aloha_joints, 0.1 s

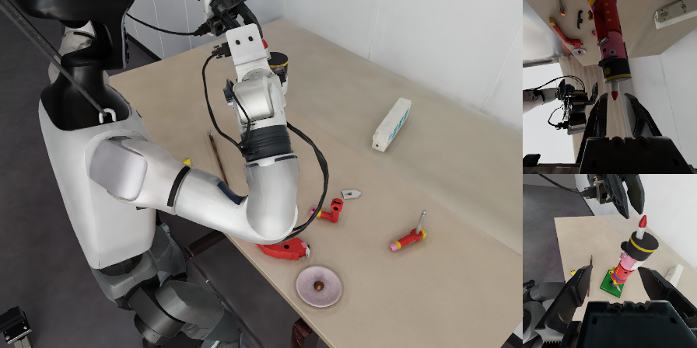R joints -63 -64 4 -32 85 69 14, 263 -22 260, 39 79 -47, 92 -34 18, 69. L joints -131 70 -110 18 96 -11 67, 324 66 301, 21 -82 -54, 97 12 19, 24. Camera -66 -547 624, 40 61 -69, 83 -56 0
[-2.288, 1.229, -1.928, 0.321, 1.669, -0.191, 1.168, 0.30, -1.106, -1.119, 0.075, -0.558, 1.481, 1.201, 0.238, 0.86]

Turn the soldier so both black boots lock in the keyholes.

[-2.303, 1.247, -1.931, 0.282, 1.663, -0.211, 1.136, 0.80, -1.086, -1.109, 0.082, -0.558, 1.472, 1.196, 0.230, 0.85]
